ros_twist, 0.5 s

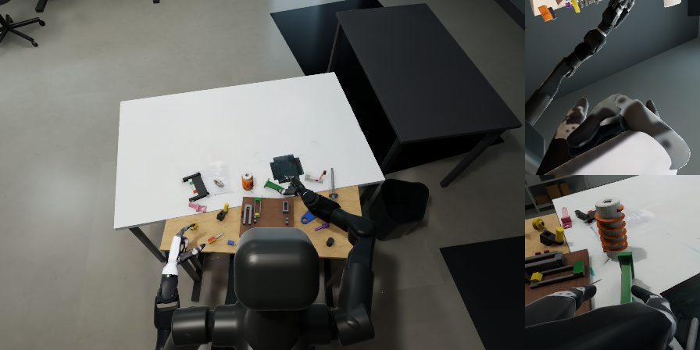R 596 -58 62, 14 91 -39, 96 -22 -16, 38, tips -22 101 166, -24 158 181, -27 98 112, -47 103 114, -64 103 107. L 324 262 163, 39 -89 22, 85 44 29, 73, tips 47 93 160, 49 186 161, 42 111 103, 62 113 95, 77 117 89. Camera -90 27 1272, 52 -1 -85, -1 -100 0

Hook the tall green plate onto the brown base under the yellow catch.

right_twist: {linear: {x: 0.032, y: -0.007, z: -0.030}, angular: {x: -0.26, y: -0.16, z: -0.18}}
right_gripper: {position: 0.035}
right_thumb: {thumb_x: 0.000, thumb_y: 0.000, thumb_z: 0.000}
right_index: {index_x: 0.000, index_y: 0.000, index_z: 0.000}
right_middle: {middle_x: 0.000, middle_y: 0.000, middle_z: 0.000}
right_ring: {ring_x: 0.000, ring_y: 0.000, ring_z: 0.000}
right_little: {little_x: 0.000, little_y: 0.000, little_z: 0.000}
left_twist: {linear: {x: 0.000, y: 0.000, z: 0.000}, angular: {x: 0.00, y: 0.00, z: 0.00}}
left_gripper: {position: 0.073}
left_thumb: {thumb_x: 0.000, thumb_y: 0.000, thumb_z: 0.000}
left_index: {index_x: 0.000, index_y: 0.000, index_z: 0.000}
left_middle: {middle_x: 0.000, middle_y: 0.000, middle_z: 0.000}
left_ring: {ring_x: 0.000, ring_y: 0.000, ring_z: 0.000}
left_little: {little_x: 0.000, little_y: 0.000, little_z: 0.000}
